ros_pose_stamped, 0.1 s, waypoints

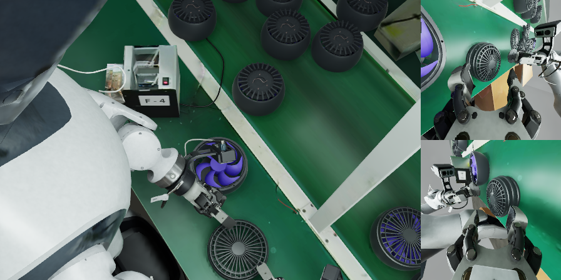R 247 -278 96, 18 86 -47, 7 -49 -87, 63. L 250 -131 104, 32 -73 -60, -9 -65 75, 73. Camera 92 -301 1025, 24 33 -92, 81 -58 0
right_pose: {position: {x: 0.2472, y: -0.2785, z: 0.0957}, orientation: {x: -0.858, y: 0.013, z: -0.094, w: 0.504}}
right_gripper: {position: 0.0627}
left_pose: {position: {x: 0.2500, y: -0.1312, z: 0.1037}, orientation: {x: 0.893, y: 0.029, z: 0.166, w: 0.416}}
left_gripper: {position: 0.0728}

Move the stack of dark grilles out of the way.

right_pose: {position: {x: 0.2476, y: -0.2787, z: 0.0938}, orientation: {x: -0.857, y: 0.014, z: -0.097, w: 0.505}}
right_gripper: {position: 0.0626}
left_pose: {position: {x: 0.2468, y: -0.1334, z: 0.0988}, orientation: {x: 0.893, y: 0.030, z: 0.166, w: 0.417}}
left_gripper: {position: 0.0720}
